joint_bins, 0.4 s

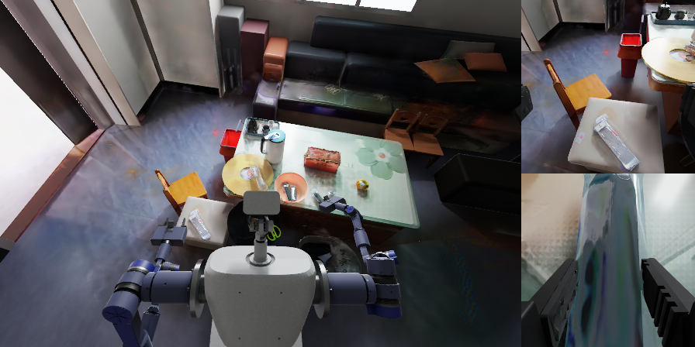R joints -27 62 77 -50 75 40 -65, 649 -453 39, 58 34 -74, 50 -87 0, 34. L joints 74 92 -79 -125 24 30 -16, 371 439 328, 93 2 -37, 0 -100 -4, 82. Camera -116 18 1504, 56 -2 -83, 0 -100 3

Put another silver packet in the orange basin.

125 119 125 108 120 134 150 82 128 128 128 128 128 128 128 255
